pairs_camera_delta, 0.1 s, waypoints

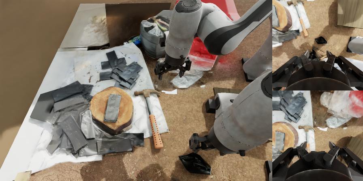R 150 -61 761, 1 55 83, 99 -14 9, 85. L 212 174 506, 0 55 84, 99 8 -6, 68. Camera 806, 0 -55 -83

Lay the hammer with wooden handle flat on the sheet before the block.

done
